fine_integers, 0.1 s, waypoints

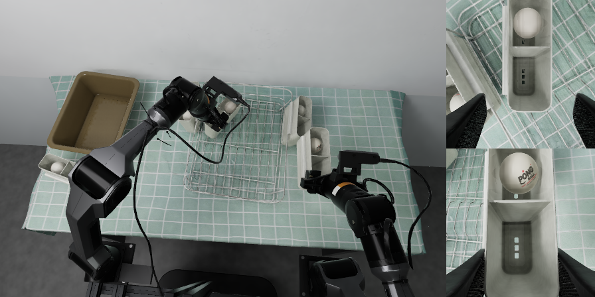R 220 -252 224, 56 13 -82, 2 -99 -14, 51. L 413 33 163, 35 -19 -92, -58 -81 -5, 73. Camera -16 -29 908, 40 3 -92, 6 -100 0
21986,-25205,22442,-28681,311,-8797,5097,41277,3300,16329,28570,-9357,6108,7261

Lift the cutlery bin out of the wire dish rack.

23132,-26418,17732,-29117,1412,-8547,3616,41302,3370,16323,28575,-9388,6178,7382
